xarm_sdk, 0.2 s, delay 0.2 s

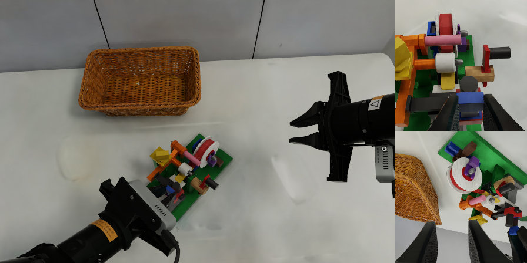R 254 -177 237, 37 49 -79, -93 18 -32, 22. L 200 57 139, 60 -62 -50, -72 -70 0, 17. Camera -1 15 684, 52 -4 -85, -9 -100 0
right.set_servo_cartesian([253.8, -177.3, 236.8, -158.0, 31.5, -88.9])
right.set_gripper_position(190)
left.set_servo_cartesian([199.6, 56.9, 138.6, -179.9, -60.1, -46.1])
left.set_gripper_position(145)

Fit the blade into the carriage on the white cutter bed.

right.set_servo_cartesian([253.8, -177.2, 236.7, -158.1, 31.5, -89.0])
right.set_gripper_position(186)
left.set_servo_cartesian([199.8, 57.1, 126.6, -179.7, -60.9, -46.2])
left.set_gripper_position(0)
